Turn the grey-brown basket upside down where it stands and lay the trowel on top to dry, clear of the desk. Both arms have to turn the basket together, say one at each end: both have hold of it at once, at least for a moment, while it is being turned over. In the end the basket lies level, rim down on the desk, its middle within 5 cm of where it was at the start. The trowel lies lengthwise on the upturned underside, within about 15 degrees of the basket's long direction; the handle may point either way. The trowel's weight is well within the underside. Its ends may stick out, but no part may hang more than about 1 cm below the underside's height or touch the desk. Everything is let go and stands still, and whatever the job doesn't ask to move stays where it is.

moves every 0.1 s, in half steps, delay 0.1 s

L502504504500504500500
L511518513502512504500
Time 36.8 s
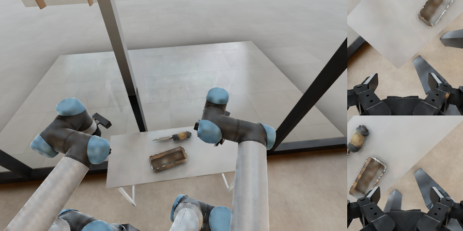C549 R534672355500600501580501440085 L409670345501600502581500442085

L522540526503528508500
L539568541505546512500
L556596554507564519500
L574620564510582523500
L592642565512598529500
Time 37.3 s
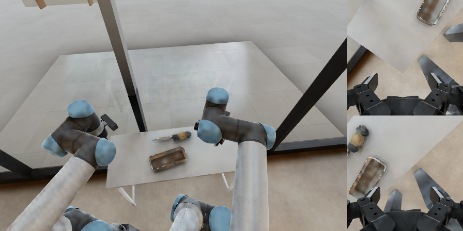C549 R534672355500600501580501440085 L413676349497600505570505429085

L604658562514612533500
L616670553513624537500
L621674541515632541500
L623674525515636543500
L620668509517638547500
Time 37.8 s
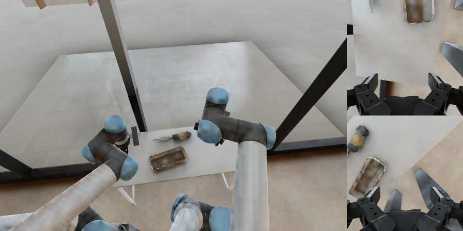C549 R534672355500600501580501440085 L429700359486598517517520403085

L613658492516636549500
L602644479516634551500
L589628468518628551500
L575610463518620549500
L559590460519610545500
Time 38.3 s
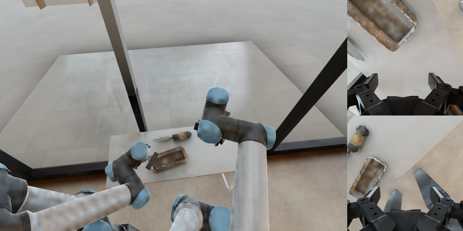C549 R534672355500600501580501440085 L446722359482591538446523419085

L547572461517596541500
L535554464515582537500
L524540470514566531500
L514528477510548523500
L507518484507530517500
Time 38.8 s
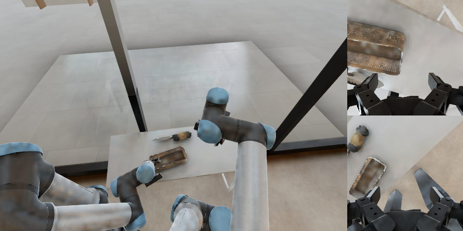C549 R534672355500600501580501440085 L453733354487583554411514456085

L503510490503518510500
L498506494502510506500
L498504498
L496504498
L496504498
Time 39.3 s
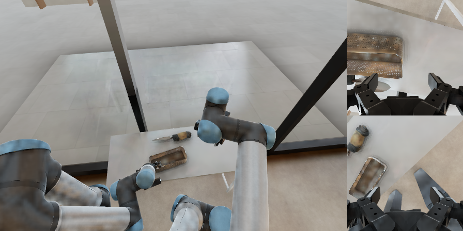C549 R534672355500600501580501440085 L454734352488582557406510466085

hold
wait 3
R500502502
R499508508502506500500
R501516516502512502500
R500528526504520502500
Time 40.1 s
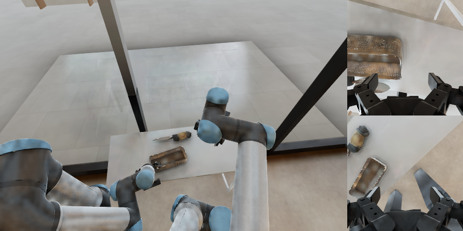C549 R534672355500600501579501439085 L454735352488581557406509467085

R499540536506528504500
R499552546508536507500
R498564554509544509500
R498576560511552511500
R495586566513558511500
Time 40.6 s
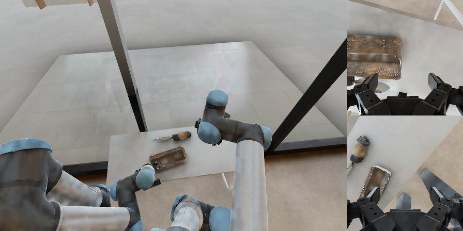C549 R534678361498600505569505428085 L454735352488581557406509467085

R495594568513564513500
R493600568513570517500
R489606567515574519500
R485610563514578523500
R482614559514582525500
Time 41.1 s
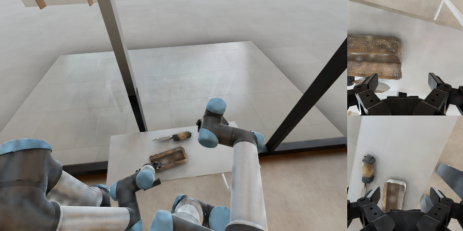C549 R534692372494599514540515410085 L454735352488581557406509467085

R480614553514584527500
R477614546512586531500
R473612538512586533500
R470608528510588535500
R466604520509586537500
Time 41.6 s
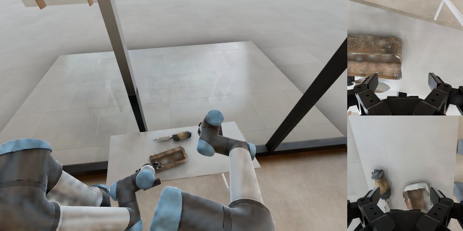C549 R531708380489596525495524403085 L454735352488581557406509467085

R463598511509586539500
R462592503507584541500
R458584495507580543500
R457574487505576544500
R455566481505574544500
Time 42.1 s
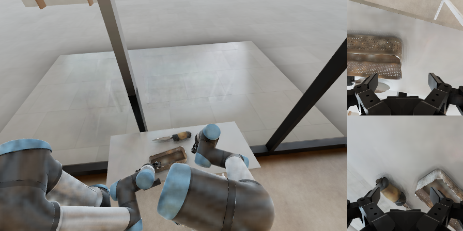C549 R525723382483592536449523417085 L454735352488581557406509467085

R458556477503570544500
R458548473501566542500
R460540471501560540500
R460532469499556538500
R462526469499550536500
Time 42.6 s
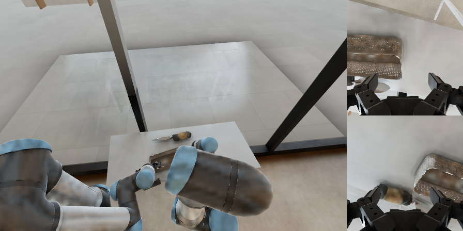C549 R519731379478587545420510441085 L454735352488581557406509467085

R466520469500544534500
R470516472500538530500
R474512476500530524500
R479508480499524520500
R485506485499518514500
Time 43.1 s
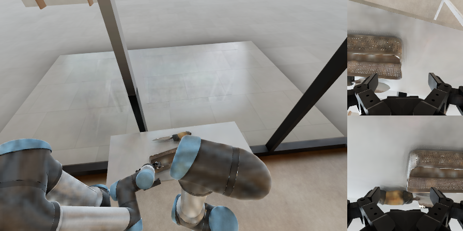C549 R514734375474583550408495461085 L454735352488581557406509467085

R491504489499510510500
R494502494500506506500
R496502496
hold
hold
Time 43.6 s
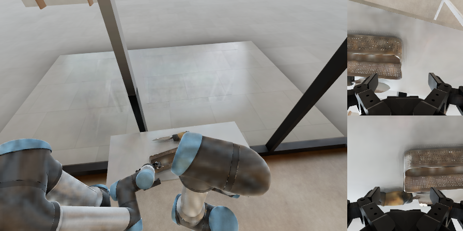C549 R513734373473581551406491466085 L454735352488581557406509467085

hold
hold
hold
hold
R498510506500500500460 L499510508500500500460
R495518512500500500460 L499518514500500500460
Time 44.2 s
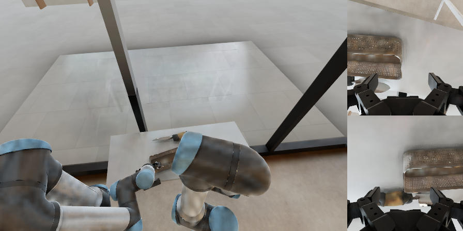C549 R513735373473581551406490466085 L454735352488581557406509467085

R495524514500500500460 L499524518500500500460
R495526518 L499528520500500500460
R495528518500500498460 L498530522500500500467
R495528520500500498473 L501530520500500500483
R495524518500500498487 L501526518500500500491
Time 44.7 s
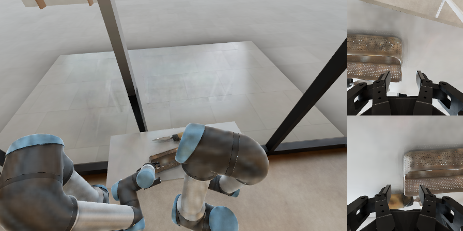C549 R512738375473582551406490467047 L454738355488581557406509467044

R493522516500500500491 L501524516500500500492
R493520516 L499522516
R493520516 L499520514
R493518514 L499520514
R495516512 L499516512
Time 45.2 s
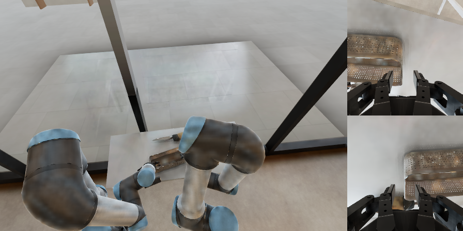C549 R511742377473582551406490467036 L453741357488581557406509467036

R495514512 L499516512
R495512512 L499514510
R495512512 L499514510
R495510510 L499514508
R495510510 L499512508
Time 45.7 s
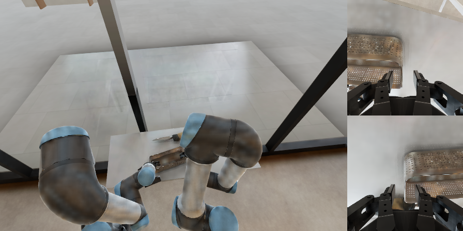C549 R511744378473582551406490467036 L453744359488581557406509467036

R495510508 L499512508
R495508508 L500510506
R497508508 L500510506
R497506508 L500510506
R497506508 L500508506
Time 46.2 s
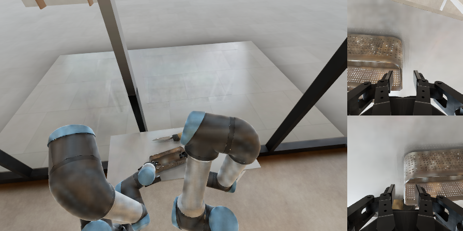C549 R510745379473582551406490467036 L453745360488581557406509467036

R497506508 L500508506
R498506506 L500508504
R498506506 L502508504
R498506506 L502508504
R498506506 L502508504
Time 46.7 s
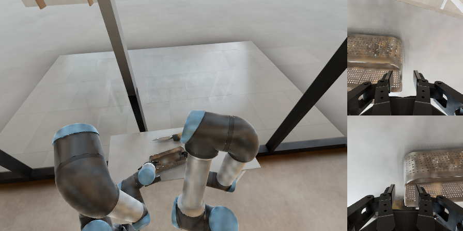C549 R510746380473582551406490467036 L453746360488581557406510467036

R498506506 L500508506
R497506508 L500508506
R498504506 L500508504
R498504506 L500506504
R498502504 L500504502
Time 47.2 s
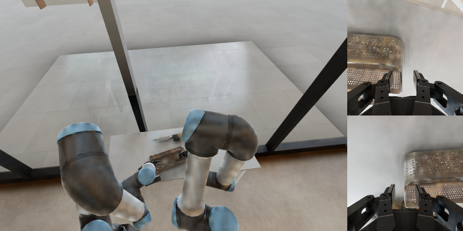C549 R509747381473582551406490467036 L453747361488581557406510467036

hold
hold
hold
hold
R500500502500500498487 L502500500500500500487
R502500502500500498487 L502500500500500500487
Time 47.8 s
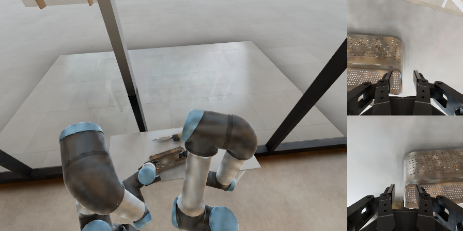C549 R509748381473582551406490467036 L453748361488581557406509467036

R502500502500500500476 L502500500500500500476
R502500500500500500476 L502500500500500500477
R500500500500500500476 L502502500500500500482
R500500500500500500483 L500502500500500500483
R500500500500500500483 L500502500500500500488
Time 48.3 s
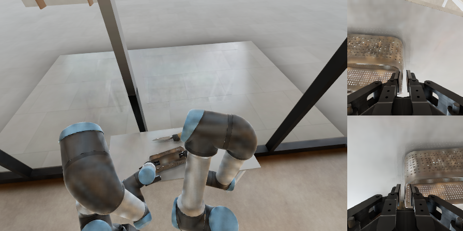C549 R509748381474582551406490467014 L453748361488581557406510467012

R500500500500500500488 L500500500500500500489
R500500500500500500492 L500500500500500500494
R500500500500500500495 L500500500500500500495
R500496500 L498496500
R500490500 L498490500
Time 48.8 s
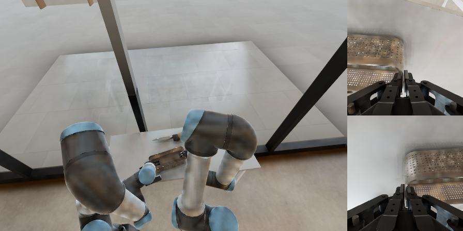C549 R509748381473582551406490467003 L453748362488581557406510467004

R500486500494500498500 L498486500494500498500
R500482502488500495497 L498480500488500495497
R500478502478500492497 L498478502476500492497
R500474504469500488497 L498474502467500488497
R500474504457500485497 L498474502457500485497
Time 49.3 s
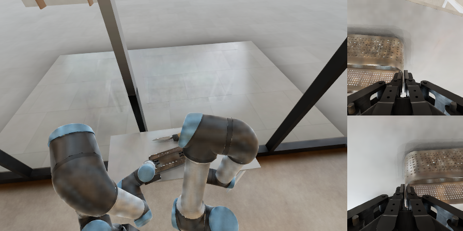C549 R509746381475584547406490467003 L453746361490584553406509466003

R500474502449500482497 L498474502449500482497
R500474502443500480497 L498476502443500480497
R502474500441500478497 L498476500439500478497
R502476498439500478497 L498478500437500477497
R502476498440500476497 L498480498438500475497
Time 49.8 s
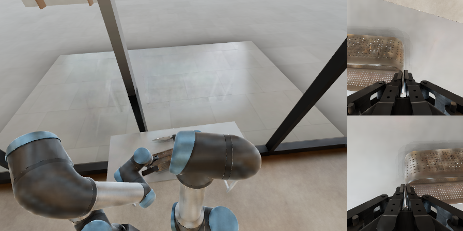C549 R509744381483596523405490470003 L453743362497596529407508464004

R502480498440500476497 L500484498438500475497
R502482498440500476497 L500486496438500475497
R502486496437500477497 L500490496437498477497
R502490496437500477497 L500492494437498477497
R502494494437500477497 L500496494437498477497
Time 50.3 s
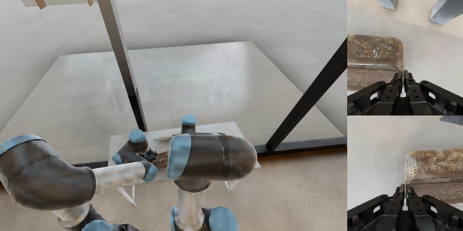C549 R510741381495599490404492472003 L453741361509599496408507462003

R500498494437500477497 L500498494437500477497
R500500494437500477497 L500502494437500477497
R500504494437500477497 L501504492435500477497
R502506494437500477497 L501506492435498477497
R502510494437500477497 L501508492437498477497
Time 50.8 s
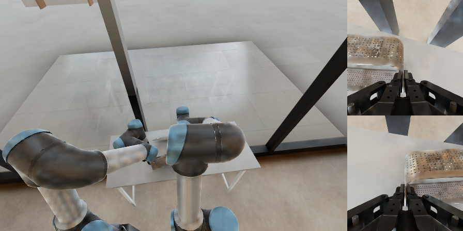C549 R510741380506591458403494475003 L454742360520591464409504460003

R500508496453500483497 L500508496451498482497
R500508496461500485497 L498508496459498485497
R500510498469500488497 L498510498467498488497
R500510498471500488497 L498510498471500488497
R500512498473500490497 L498510498473500490497
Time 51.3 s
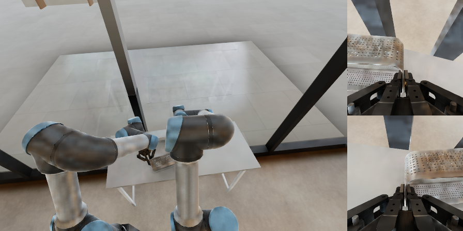C549 R510743379513577437403497476003 L454743359528577442409502458003

R500510498477500490497 L498510498477500490497
R500510500478500492497 L498508500478500492497
R500510500482500493497 L498508500482500493497
R500510500484500493497 L498508500484498495497
R500510500484500493497 L498508500484498495497
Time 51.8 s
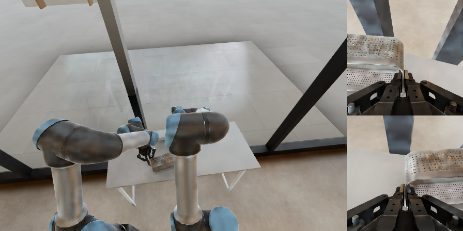C549 R510744379516568428403498476003 L454744359531568434409501458003

R500510500486500495497 L498508500484498495497
R500508500486500495497 L498506500486500495497
R500508500486500495497 L498506500486500495497
R500506500490500495497 L498504500490500495497
R500506500490500495497 L498506500490500495497
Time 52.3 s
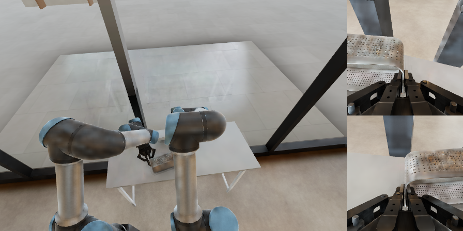C549 R510745378518562423403499476003 L454745359533562429409500458003

R500508500490500495497 L498506500490500495497
R500508500490500495497 L498506500488500497497
R500508500488500495497 L498506500488500497497
R500508500490500497497 L498506500490500497497
R500506500494500498497 L498504500492500497497
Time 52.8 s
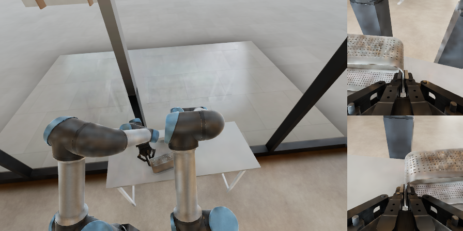C549 R510746378519557420403500476003 L454746359534557426409500458003

R500504500
hold
hold
hold
hold
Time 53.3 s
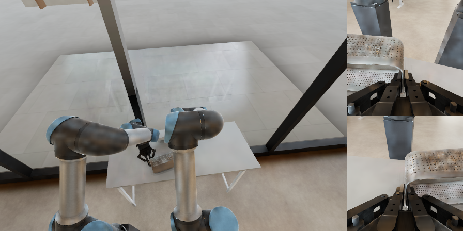C549 R510746378520555419403500476003 L454747359535555424409500458003

hold
hold
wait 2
R500500502500500500514 L500500500502500500514
hold
R500500502500500500533 L500500500502500500532
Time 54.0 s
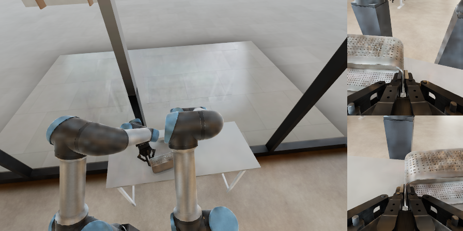C549 R510747378520555419403500476003 L454747359535555424409500458003

R500500502500500500533 L500500500502500500532
R500500502500500500527 L500498502500500500520
R498500502500500500519 L500498504500500500518
R495500514508498505511 L497498516510500501500
R490500525513498509500 L492498527518502503500
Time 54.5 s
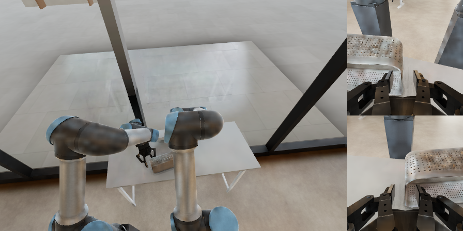C549 R510747379520555419403500476036 L454747358535555424409500458035

R490500527515498509500 L492498529520502503500
R486498533521496514500 L489498535526502504500
R485496535527496516500 L487496539530502504500
R483494537531496518500 L487496541536504505500
R483492537535496521500 L487494541538504505500
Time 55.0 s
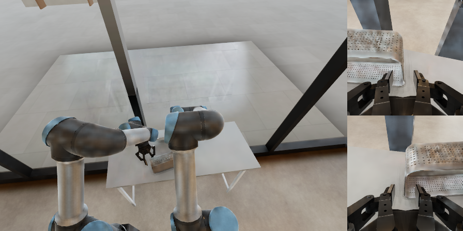C549 R509747383518563425403498475036 L452747363533564430409503459036

R491488539533502512500 L481490539533498510500
R499486540532510504500 L477488534527490516500
R513482535530520498482 L472484522522480522482
R524480530533530492482 L467482512520470526482
R523482520527528492482 L472484504515472521482
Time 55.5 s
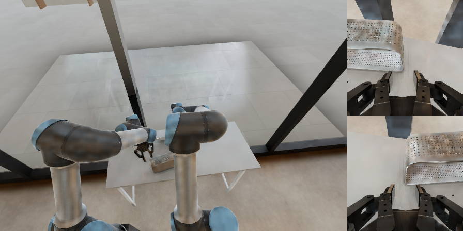C549 R508746389513576436403497477036 L449746368530576442410503457036

R529484512525530494490 L470486494515470521490
R534484504523530494472 L471486484513470519480
R538484501522530496482 L469488480513470519482
R537486491524536496482 L478488472517464519482
R534488480526542496482 L486490467519460519483
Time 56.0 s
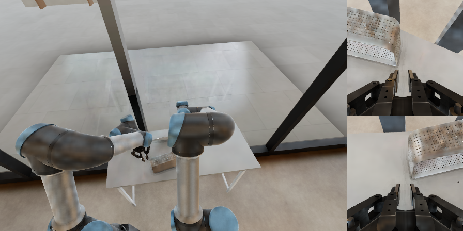C549 R513744391507583445400503492014 L444744367529583453418497443010

R528490470526542498490 L497492462519460517500
R523492464524540498500 L507494458517462515500
R519494459520536499500 L511494459515466513500
R515494463518530499500 L515496463513472509499
R513496465516528501499 L515496465513472509499
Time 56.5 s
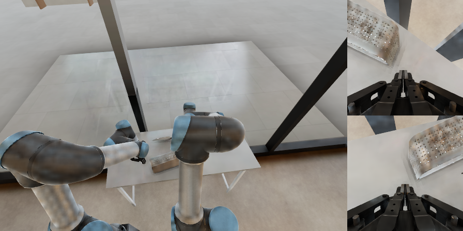C549 R517743387498590455401504513001 L443743361529590467431496428002

R510496467516528501499 L514498469514472507499
R510496469516528503499 L514498471512472507499
R508496471514526503499 L514498473512474507499
R506496474516532503499 L514498477514468507499
R506498478520540505499 L513498481518462507499
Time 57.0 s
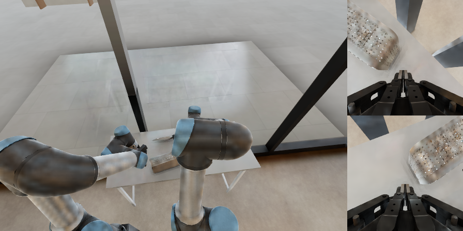C549 R519743383492593464404502527001 L444743357529593477443498418002

R503498482522546506499 L513500485519456509499
R501498484524552508499 L513500489521450510499
R499498486524554508499 L513500491523448510499
R497498488524554508499 L513500493524446508499
R497500490525556508499 L512500495524446508499
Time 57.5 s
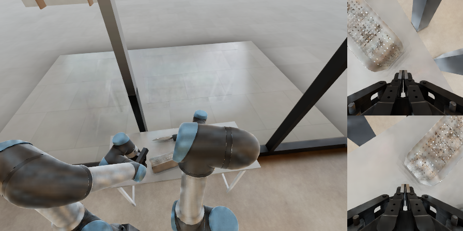C549 R519743380482596477413495549001 L446743355528596494464504407002

R495500490525556508499 L512498495524446508499
R495500490525556508499 L510498495524446508499
R495498490524554508499 L510498495524446508499
R497498492518542507499 L510498497520460505499
R497498492518540507499 L510498497518462503499
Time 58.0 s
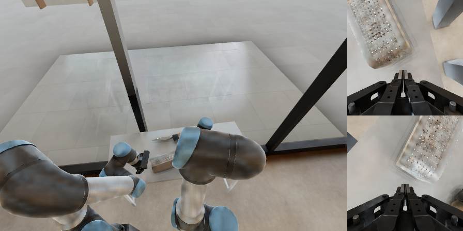C549 R519744379474597496431485571001 L447743354522597513491515402002

R497498492515538509499 L510498497518464501499
R497498492515534509499 L510500497516466501499
R497498492515534509499 L510500497518466501499
R497498492515534511499 L510500497518466501499
R497498492515536511499 L510500497518466499499
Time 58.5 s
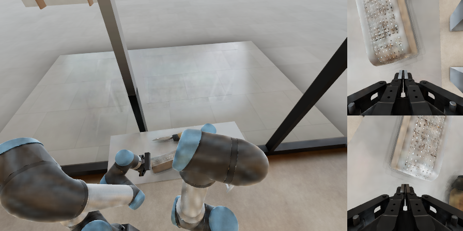C549 R518744378471595509447476581001 L448743353517595526510524403002

R497498492513536513499 L510500497518466499499
R497496492513536513499 L508500495518466497499
R497496492513534513499 L508500495518468497499
R496496494511526511499 L508500497514474499499
R496498494509524511499 L508502497512478499499
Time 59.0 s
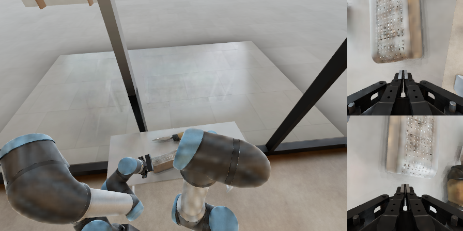C549 R518744377468592521464467587001 L449743353512592537527533410002

R496498494509520509499 L508502497512480499499
R497500492507520511499 L510502497512482497499
R497500492505516508499 L508502497508486499499
R496500494504512506499 L508502497506490498499
R498500494504508504499 L506502496502494498499
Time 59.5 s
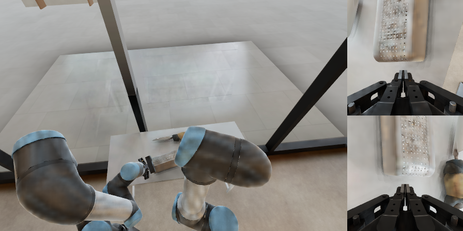C549 R518743377466590529475462589001 L449743353508589544537538416002

R498500496 L504502498
R498500496 L504502498
L504502498
L504502498
hold
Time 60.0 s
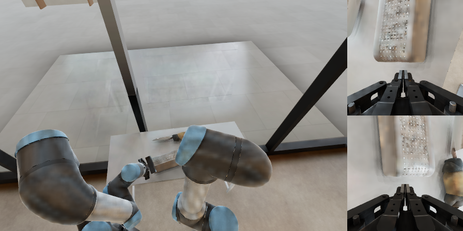C549 R517743376466589531478461589001 L450743353508589545540539417002

hold
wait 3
R492500497 L508498503
R484500495 L518498505
R480500493 L520498505
R480500493 L520500507
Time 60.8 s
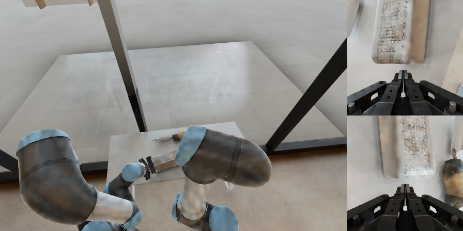C549 R517743376465589531479460589001 L451743353508589545539539416002

R484500495 L516500505
R486500495 L512500505
R490500497 L508500505
R490500497 L506500504
R492494497 L506492504
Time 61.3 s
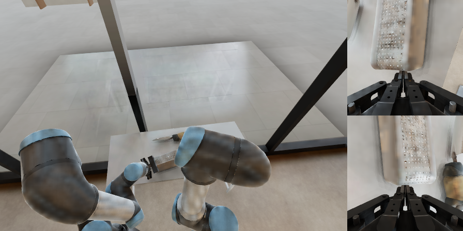C549 R515743375466589531479460589001 L453744353508589545539538416002

R492486495 L506484502
R492482495492498497499 L506478502496500498499
R492478495486498495499 L506474504490500495499
R492480497475498492499 L506474504479500490499
R492480497467498490499 L506476506469500488499
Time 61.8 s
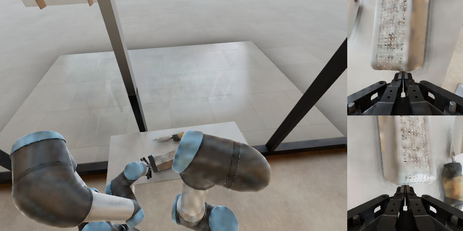C549 R515741375467590529478463590001 L453742353507590543539537416002

R492484499455498487499 L506476506457500483499
R492484499447498482499 L505478508449500478499
R492486501441498480499 L505478508444500476499
R492488501439498480499 L503480510442500476499
R490490501437500479499 L503482510440500474499
